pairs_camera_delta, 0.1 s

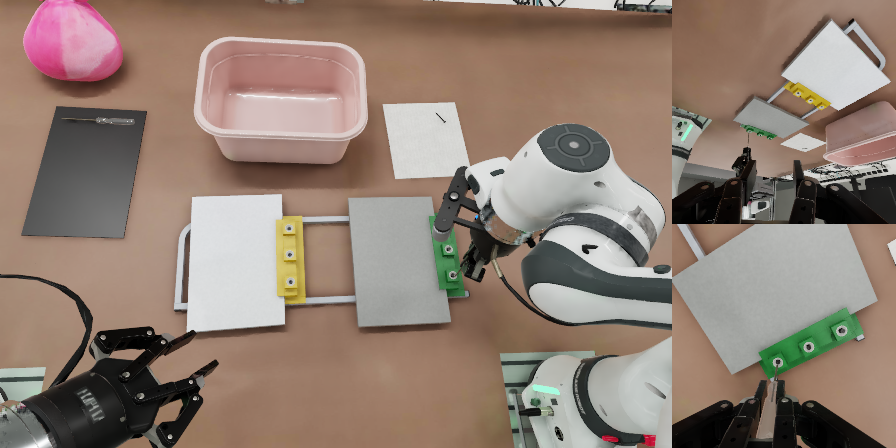R 239 66 788, -5 43 90, 42 -81 41, 10. L -162 149 509, 49 -18 85, -65 -73 22, 38. Camera 859, 10 -37 -92

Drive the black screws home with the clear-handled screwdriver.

R: position x=-1 y=-3 z=-2 rotation rx=+0.2 ry=-0.4 rz=-0.1 grip=-10 | L: position x=+0 y=+0 z=+0 grip=+1
